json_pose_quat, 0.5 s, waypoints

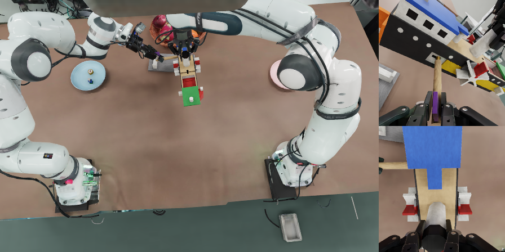R 422 -43 290, -25 -7 -97, 4 -100 6, 31. L 499 77 192, -37 -82 -44, -79 2 61, 13. Camera -203 -15 1121, 34 -2 -94, -8 -100 -1
{"right": {"position": [0.422, -0.043, 0.290], "rotation": [0.033, 0.991, 0.016, -0.127], "gripper": 0.031}, "left": {"position": [0.499, 0.077, 0.192], "rotation": [0.517, 0.690, -0.496, 0.105], "gripper": 0.013}}

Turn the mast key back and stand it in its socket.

{"right": {"position": [0.423, -0.045, 0.288], "rotation": [0.033, 0.991, 0.015, -0.127], "gripper": 0.000}, "left": {"position": [0.501, 0.075, 0.190], "rotation": [0.616, 0.683, -0.383, -0.082], "gripper": 0.000}}
